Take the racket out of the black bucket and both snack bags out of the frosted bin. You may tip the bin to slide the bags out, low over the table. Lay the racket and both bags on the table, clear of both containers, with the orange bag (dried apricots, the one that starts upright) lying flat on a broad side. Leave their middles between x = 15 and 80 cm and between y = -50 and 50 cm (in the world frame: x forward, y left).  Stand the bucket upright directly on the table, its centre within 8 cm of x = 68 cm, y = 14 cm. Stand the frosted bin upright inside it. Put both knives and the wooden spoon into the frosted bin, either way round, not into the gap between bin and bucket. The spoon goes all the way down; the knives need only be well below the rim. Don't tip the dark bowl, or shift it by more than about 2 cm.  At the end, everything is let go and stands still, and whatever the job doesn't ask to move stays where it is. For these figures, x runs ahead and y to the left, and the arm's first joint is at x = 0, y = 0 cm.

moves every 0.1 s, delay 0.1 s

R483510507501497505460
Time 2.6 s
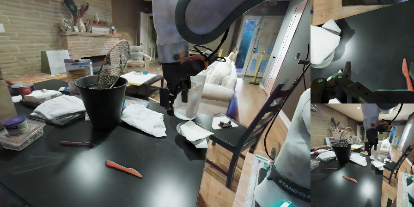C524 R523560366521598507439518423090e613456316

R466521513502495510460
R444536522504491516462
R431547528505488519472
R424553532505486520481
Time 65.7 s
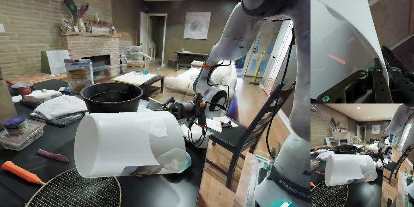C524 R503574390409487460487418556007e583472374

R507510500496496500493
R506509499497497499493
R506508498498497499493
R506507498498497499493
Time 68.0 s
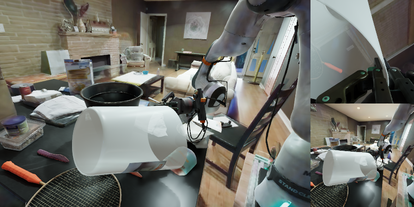C524 R502561385413486453487414549007e587467365

R495428450527498505493
R497430449528498506493
R498430451530497506493
R497429453531496505493
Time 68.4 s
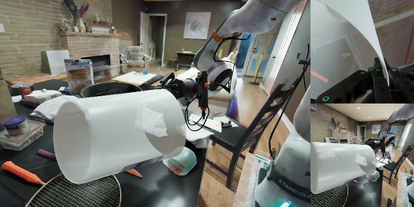C524 R498539372417492445492404526007e599457342

R494424459534495504493
R490420464536494503493
R487416472537493501493
R482412480538493500493
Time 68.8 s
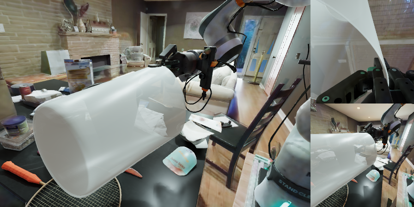C524 R496517359423508437496400492007e613455320

R478410486538492499493
R474410490538492499493
R471411493538491500493
R468412495537491500494
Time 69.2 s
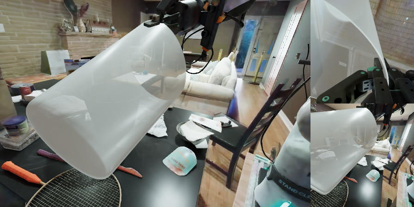C524 R492490351431534436498411455006e620458308

R465416500538491500494
R463419504539490500494
R462434514540489501494
R461448523541488501494
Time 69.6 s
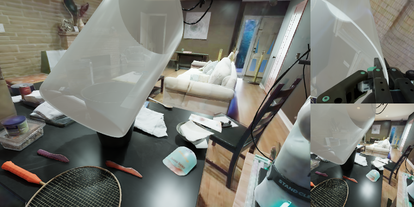C524 R488467347438559449503436423006e618458308

R462474537541487500494
R463494547542486501494
R465520559543485501494
R467538567544485502494
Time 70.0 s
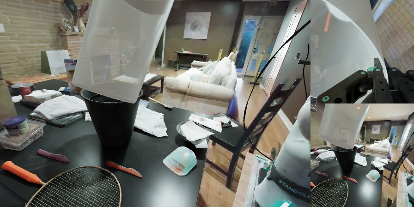C524 R482464355445579471510473404006e612456312

R471550569544486503494
R475556568543486503494
R481549557536488503494
R486540546530490502494
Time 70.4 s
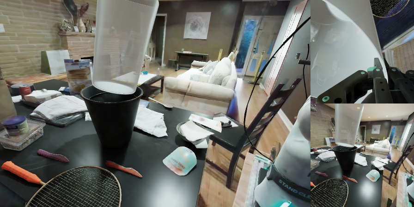C524 R476481373448586498521510403006e610456313

R491522530521493503494
R494507520514495503494
R496498513510496504494
R496493510508497504494
